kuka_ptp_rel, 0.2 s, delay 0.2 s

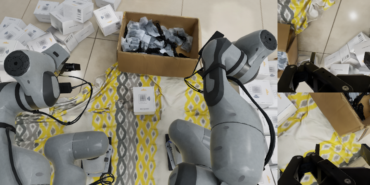R joints -27 -45 2 -156 21 117 100, 342 -335 326, 25 20 -95, 72 -69 5, 76. L joints 3 -62 8 -162 5 125 8, 343 310 377, 43 2 -90, 0 100 2, 87. Camera -42 -7 1080, 33 -1 -94, -5 -100 -1

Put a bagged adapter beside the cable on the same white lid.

R: PTP_REL {A1 4.09, A2 7.67, A3 3.00, A4 4.95, A5 1.74, A6 2.38, A7 -2.51}
R: GRIP(75.8)
